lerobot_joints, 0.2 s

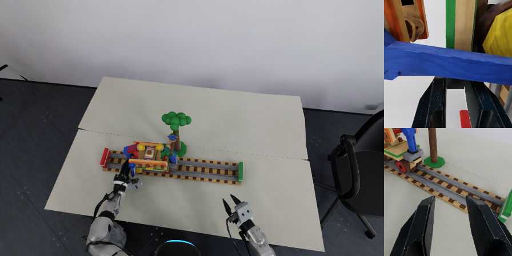R joints 14 -67 -23 -42 70 23 7, 268 -153 165, 80 53 -27, 55 -83 0, 30. L joints -46 62 -62 36 8 -4 39, 409 279 74, 100 -9 0, 0 -1 -100, 16. Camera 49 -21 1073, 49 3 -87, 9 -100 1
{"right_j1.pos": 14.2, "right_j2.pos": -66.9, "right_j3.pos": -23.0, "right_j4.pos": -41.7, "right_j5.pos": 70.1, "right_j6.pos": 23.0, "right_j7.pos": 6.8, "right_grip.pos": 36, "left_j1.pos": -45.6, "left_j2.pos": 62.0, "left_j3.pos": -61.8, "left_j4.pos": 36.4, "left_j5.pos": 8.1, "left_j6.pos": -4.4, "left_j7.pos": 39.5, "left_grip.pos": 19}

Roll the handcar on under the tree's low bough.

{"right_j1.pos": 14.2, "right_j2.pos": -66.9, "right_j3.pos": -23.0, "right_j4.pos": -41.7, "right_j5.pos": 70.1, "right_j6.pos": 23.0, "right_j7.pos": 6.8, "right_grip.pos": 36, "left_j1.pos": -45.5, "left_j2.pos": 61.7, "left_j3.pos": -61.3, "left_j4.pos": 42.6, "left_j5.pos": 7.0, "left_j6.pos": -8.2, "left_j7.pos": 39.4, "left_grip.pos": 17}
